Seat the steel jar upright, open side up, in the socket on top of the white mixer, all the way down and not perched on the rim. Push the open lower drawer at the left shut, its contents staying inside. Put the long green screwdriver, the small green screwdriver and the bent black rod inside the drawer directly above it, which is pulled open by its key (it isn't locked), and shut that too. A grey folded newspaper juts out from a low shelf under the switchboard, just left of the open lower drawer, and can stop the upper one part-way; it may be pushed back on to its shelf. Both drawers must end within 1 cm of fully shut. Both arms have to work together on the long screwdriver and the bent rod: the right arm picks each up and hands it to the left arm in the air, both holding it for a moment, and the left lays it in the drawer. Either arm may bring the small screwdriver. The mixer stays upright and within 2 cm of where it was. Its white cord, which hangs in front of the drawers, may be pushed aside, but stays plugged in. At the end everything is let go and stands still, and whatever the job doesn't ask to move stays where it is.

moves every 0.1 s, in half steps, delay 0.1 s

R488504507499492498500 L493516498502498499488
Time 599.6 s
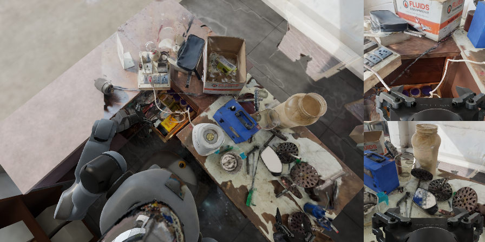C578 R613688193524560577595501470103e520658088 L462729315566561543557496418104e383691196

R474510515498486497500 L486532495502494499488
R460516520495480496489e510454490 L473558490500490500470e487462472
R449518526494474495489e516444488 L467568490502490499476e478452474
R446522528491470494484 L461580482502490499463
R444522529492468496490 L462580483502488499474
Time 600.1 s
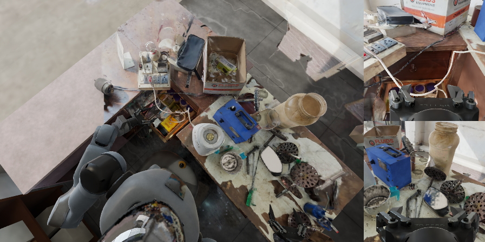C578 R604691198513562577599496487093e522652087 L457740314564559549562498421069e382685191

R443522531494468495486 L464582485500488500462e489474488
R444522529494470495490 L465580486502488499474e474472502
R443520531492470496486 L463582481502490499465
R442520529492468493491 L464584482499492498477
R442520529492468493486 L460592483499492498479e485500516
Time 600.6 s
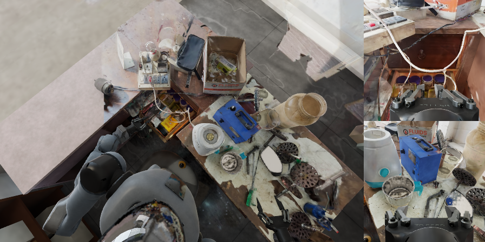C578 R591696205495567574598490515073e530647087 L449759311560556557569499428015e382682187

R442522529494470495490 L460598483502490499490e475500526
R441522532494468495484 L454612475498492501500
R440524530492468496489 L455614474497494500500
R440526533494468495483 L456614481500494500500e491528542
R437528533494468495488 L459616479e486530551
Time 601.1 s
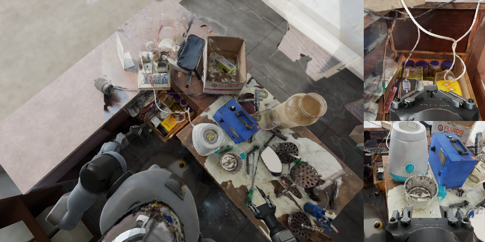C578 R575703214478572565588486545049e544644090 L438786306557553563574500433000e382687194

R439534536494470495487 L462620479498498501500
R441538537494474495492 L465620484497496500500
R445546537495478496500 L477620490
R449550536496482498500 L486616498e527560565
R463544528497490500500 L494588499e518544557
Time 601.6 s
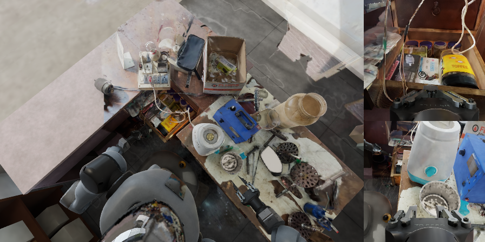C578 R564712223469576557577485562037e559641096 L432811304557553563575499434000e384698204

R477536520 L494562499
R489522508 L494532499
R496508501 L497510500
hold
hold
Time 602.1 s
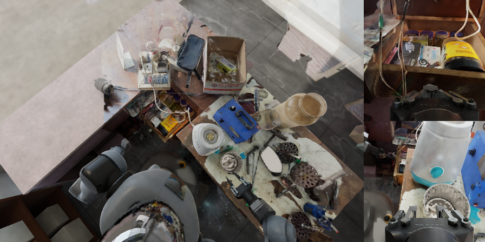C578 R559717226467577555575486565037e566639100 L432822304556554563575499434000e388705212

hold
L512500513
L526502525
L536498535
L538496537502498499500
R496508505 L536498535
R493516510 L547492542e506514525
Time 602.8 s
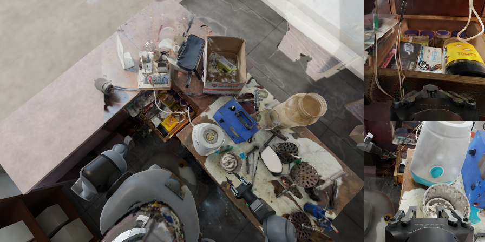C578 R559718227467577555575485564037e567639101 L437824310555555563576499435000e390707215

R490522513 L555486549506500495500e507514530
R489524516 L555486549506502495500
R488528517498500501493 L561486557506500495500
R486528518498500501493 L567488565505500496500
R488524514500500500492 L570486570506498495500
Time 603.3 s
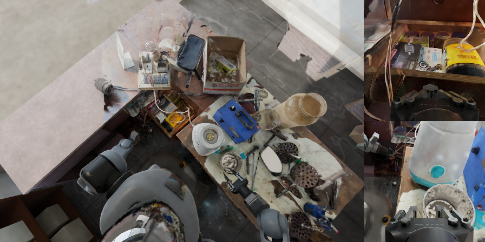C578 R557724232468577555575485564031e574637106 L449823321555553564576499435000e394711222

R488520511 L569486571506498495500
R492516509498500501494 L566488568506498495500
R492514509 L565488566505498496500
R495512506500500500492 L565488566505498496500e527518550
R494510505501500502494 L565488566505498496500e531518554
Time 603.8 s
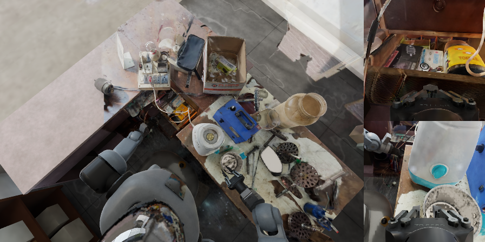C578 R555728234468577555575486564024e579636110 L463822334556550567577499436000e402717230

R496506505501500502485 L565488566505500496500
R498502501500500500488 L563488567506498495500
R498500501500500500486 L563490567506496495500
R498500501500500500492 L565490566505498496500
R498496501500500500494 L565488566505498496500
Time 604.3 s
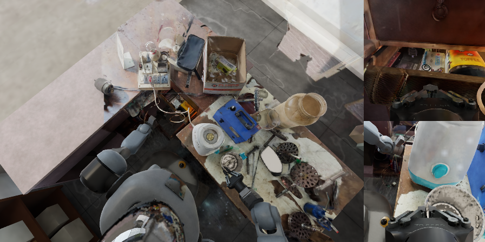C578 R554729235467577555575485564007e580636111 L478821349556546569578500437000e411721242

R497494500500500500494 L562488566505498496500
R497480500500500500494 L556490558e545502556
R498466501 L550490553503498498500
R499452508503498500494 L541490544
R498446507503496500494 L537492539503498498500
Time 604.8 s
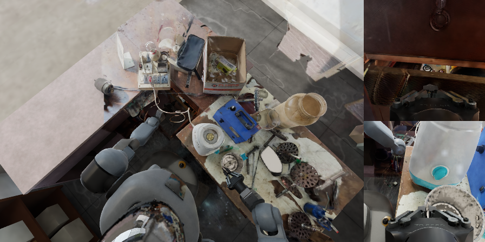C578 R554725234467577554575487565007e578637109 L491820364556544571578500438000e423722255

R499440508502494499494 L530492530
R497436510502492499494 L524492522
R497428510504490499494 L520494517
R498426507504490499494 L520494517
R499424508503490498494 L498492504507498502500
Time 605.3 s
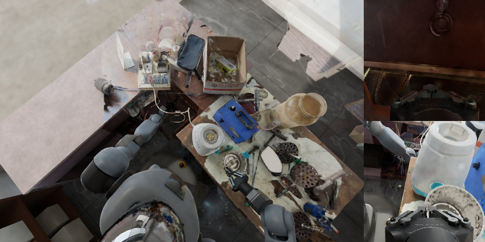C578 R553709235462577551570487570007e576638108 L496820369556543571579500439000e427722258

R497422510503490498494 L474490489510494507500
R496420511503490498494 L442496469515488516500
R494420509502488499494 L424496459520484523500e445502447
R497420510502488499494 L431490459518482524500e449498449
R501420512503490498494 L441484465514482525500
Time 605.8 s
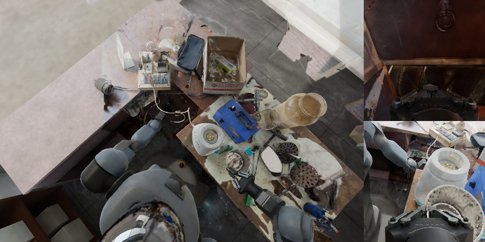C578 R552692236458577548563487576007e579638110 L482819364541540582584519449000e421722251

R498422514503488498494 L446478471512480523500
R494422515502486499494 L448480471512478523500
R490424520503486500494 L448480471511476524500
R486428525504488499494 L448480471511476524500
R479434528502486499494 L448480474511478524500e493498488
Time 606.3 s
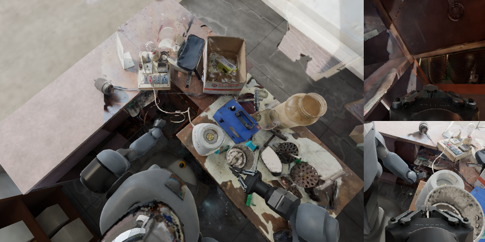C578 R549674239452577543554487583007e586634119 L465814357513536592585544470000e416722240

R472436533502484499494 L446482475509478526500e495498496
R465456544502486499494 L448480481508480524500
R460476550502488499494 L451480485506482521500
R456490551502486499494 L450484497502486516500
R456496551502488499494 L448484514502488513500
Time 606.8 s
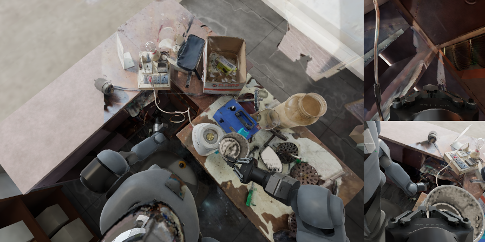C578 R539664250447577536541486590007e596624137 L450809351487530595576564490000e415722238

R455502549503490500494 L450486530502490509500e482496529
R456506548501490502494e515460566 L455490539501494504500e478494537
R466510535500492500494e508464554 L461492547
R479514528502494499494 L463500543
R484514519 L456496548
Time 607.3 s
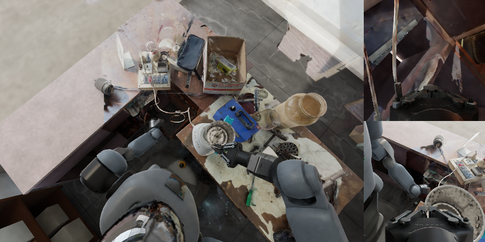C578 R530666260445577532534486593007e600617151 L440808359482529594574567493000e412721242

R488516514500498500494 L453496551
R493516508 L458494544
R497518502 L462494536
R498510501 L474496522
Re497490500 L482494513
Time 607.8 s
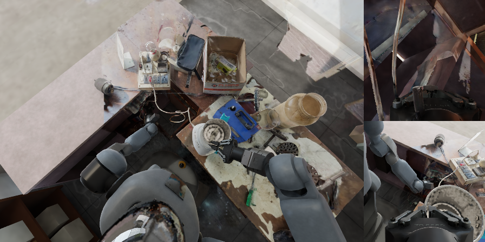C578 R528671263445577531533486593007e601617155 L433808369483529594574567493000e411720248

Re496490498 L488494507
R498494501 L489494508
R498496501 L488494507
R497496500 L488494507
R497496500 L489496506
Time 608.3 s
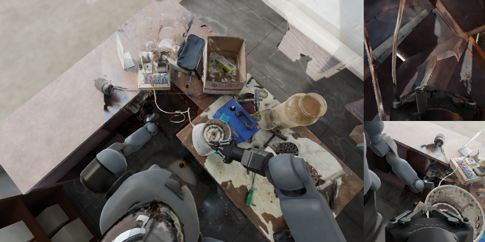C578 R528671263445577531533486593007e601616155 L432807369482529594574567493000e410720248

L494496505
L495498504
L495498504
L497498502
L497498502
L497498502
L497498502
L496498501
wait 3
R501510502 L514498482500500497500
R501520502 L528498464501500494500
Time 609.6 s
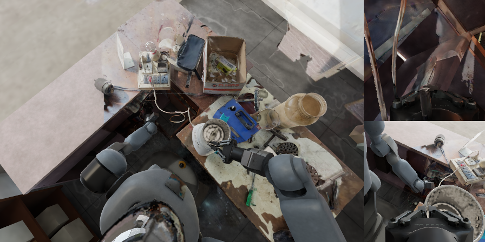C578 R527671263444577532533485593007e601616155 L432806369482528594574567494000e410720247

R502528499 L548500444498500491500
R500528497 L556500435496502488500
R500528497 L564494432496504485500
R500528497 L561488431497504482500
R500528497 L566478428493506478500
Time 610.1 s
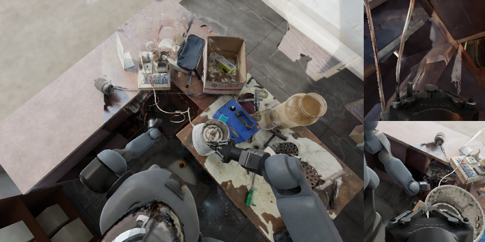C578 R528677263444577532533485593007e601618155 L441805356484531594579560493000e408720239

R500528497 L566470425492506476500
R500518497498500501524 L571460424491510472500e449474459
R500506497500500500524 L571454424489512468500e441468465
R502504499500500500519e497490500 L564444429490514470500
R500504497498500501506e498488501 L563440427490514470500
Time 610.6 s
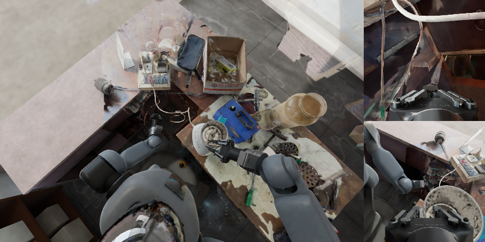C578 R528680263444576533533484593029e601618154 L455795338500541591591538483000e395713227

R514488489 L554440429489516476500
R528470484 L552440433488516477500
R553444477502500499500 L547438437487518480500
R566428468 L545434436488518481500
R580468470511496492500 L546432445487520482500
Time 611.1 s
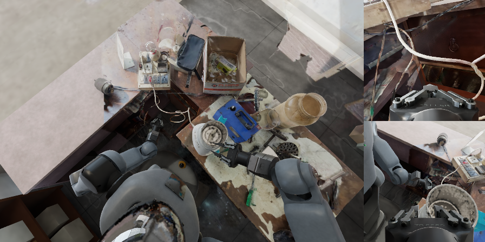C578 R536670257443576531531486594030e599618147 L464780323520549585593519468000e381702221

R584516469519490486500 L549430453484522482500
R568564471512484486500 L558432487486522485500
R557590479506480488500 L567440509486522488500
R550602483502480489500 L565456539488516491500
R552604486500480490500 L562470556492514493500
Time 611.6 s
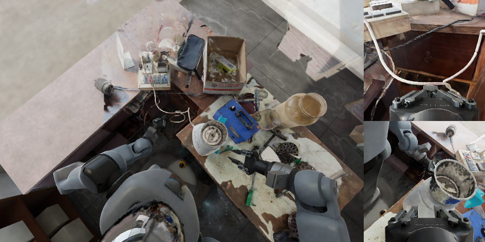C578 R554684251449580532513471595030e597624140 L477766322539557572586504450000e373695227

R549604488500480490500 L555488566494514495500
R550606490498480491500 L546500568493514498500e529534551
R547606489498478491500 L536516568496514498514e529530548
R548608491497478490500 L531526567498512497508
R546608495497478490500 L518542564499512498511
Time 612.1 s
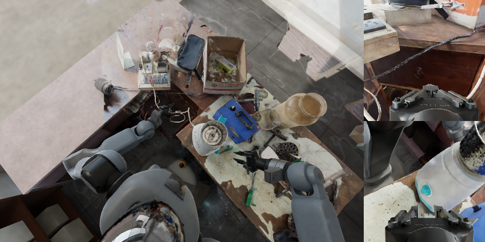C578 R566711250452585522489469594030e601627148 L488767341550558565580500439008e378701242

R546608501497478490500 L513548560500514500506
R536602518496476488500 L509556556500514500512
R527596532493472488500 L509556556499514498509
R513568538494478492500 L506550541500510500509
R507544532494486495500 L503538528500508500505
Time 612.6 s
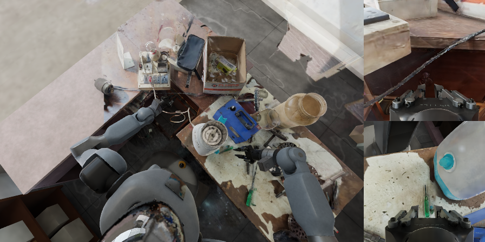C578 R573734256457590510465473590030e604630166 L489777358557556560573500431021e382704255

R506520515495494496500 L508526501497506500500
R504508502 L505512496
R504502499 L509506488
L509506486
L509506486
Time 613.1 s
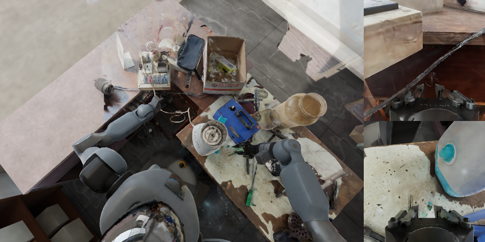C578 R574736259458590507462475589030e605631173 L489779360558557559571500430023e384704258

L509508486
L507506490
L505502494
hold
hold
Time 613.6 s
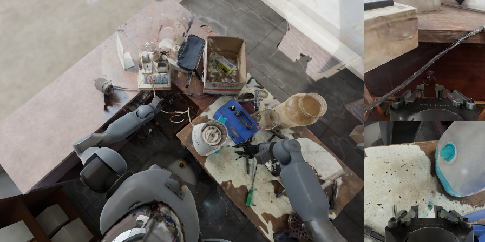C578 R574736258458591507462476589030e605630174 L490780359558557558571499429023e384704258

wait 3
R510504493496496495500
R518508484492494489500
R534514475487490480500
R544518469484486475500
R556506478484482475500
R570494490485478476500
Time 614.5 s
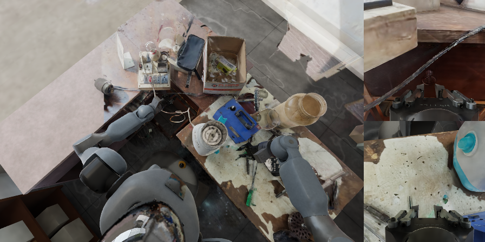C578 R582739253472596494452492587030e604628178 L490780359559557558571499429023e384704258

R557482499488482484500
R536478501490490490500
R517488500495496494500
R506496501
hold
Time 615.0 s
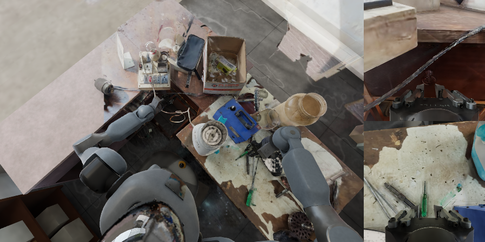C578 R591735253484597484443505582030e603624185 L490780359559557558571499429023e385705258

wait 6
L510506510
L520510520500502500500
L523512528500504500494
L520512530501504502494
Re496488508 L516510525501502502494
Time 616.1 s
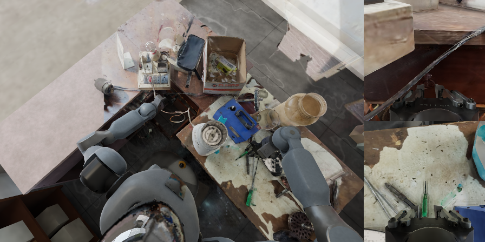C578 R591735253484597483443505582030e603624185 L495781362560557556569499428020e388706261

Re497486510 L514508522
L508506514500500500482
L500502507500500500483
L498502504500500500491
hold
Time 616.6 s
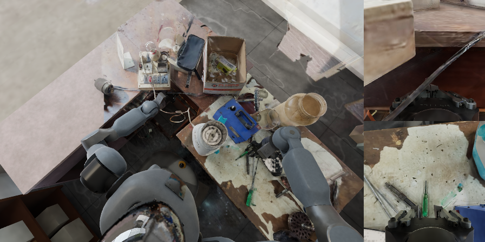C578 R592735253485597483443505582030e603623186 L497783365560557556568499427002e391707264

R498512497 L487500490
R496520495500502500500 L472500476
R496528491 L461500465
R497530492498504501500 L457500463
R496530491498504501495 L451500455
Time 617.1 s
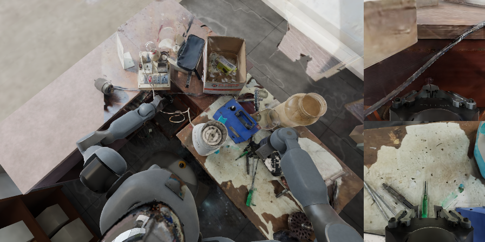C578 R590739252484597484443505582030e603624186 L492783360560557556568499427002e386705260

R500530493500504500495 L444500449e457478453
R500522493 L442500446e457474447
R500518493 L439500446
R501514494 L439500446
R501514494 L441500445
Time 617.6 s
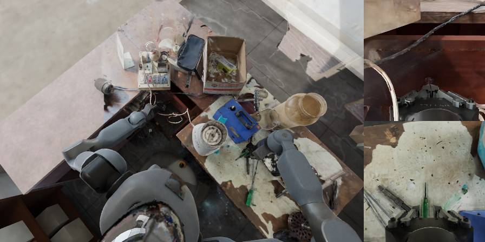C578 R589745251483597484445504583026e603627187 L478783347560557556568499427002e375698249

R500512497 L441500445
R500512497 L439500446
R503508498499502498483 L443500448
R503506498499502498483 L448502451e476468455
R503504498500502500480 L457502460e484476462
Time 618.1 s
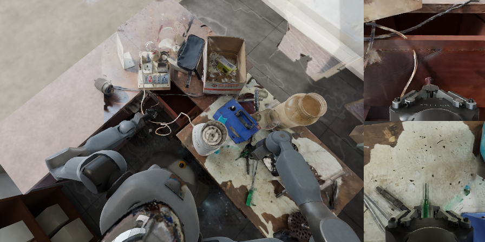C578 R589747250483597484445505584012e604628187 L462783332560557556568500427002e365687239

R502502499500502500489 L463500468
R502500499500502500490 L468500471
R502498499500502500490 L471500474
R500484497 L484500485500500500516
R500470497 L494500495500500500516
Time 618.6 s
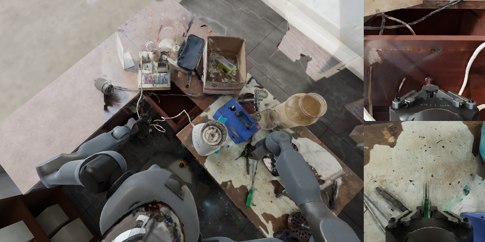C578 R589747250483597484446505584011e604628186 L455783326560557556568499427003e362683233

R496452501502506499490 L497500500500500500513
R492440503503512500490 L497498500
R491432504503516500490 L486482491
R490428503504518499490 L474466479
R485426504506520501490 L492444469500510497500
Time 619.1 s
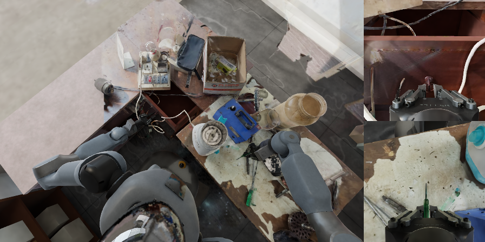C578 R586731250481597487456503590011e603620180 L452780323560557556568499427017e360678232

R484426505507522502490 L514430465501520494500
R485426506506524501490 L539412465504528492500e476444508
R486426508504524502490e488456471 L554406462503534490500e479448516
R484428512504524502490e486452478 L566402468504538492500
R490430513504526499490 L570402473506536495500
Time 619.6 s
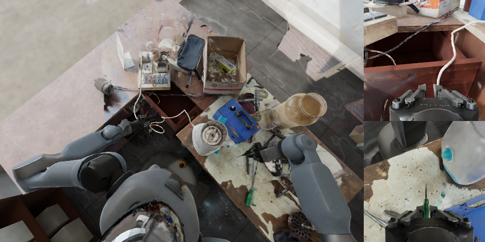C578 R582712252477597496477499597011e601612171 L461759313576552538546497411017e354664235

R486430515503524500490 L574402475506534498500
R484430519501524502490 L575404476504534499500
R485430526502524499490e483452500 L577402482506532501500
R484432529500524497490e479446508 L578404484508532504500e501488544
R487434532499524498490 L581402484510532503500e506496551
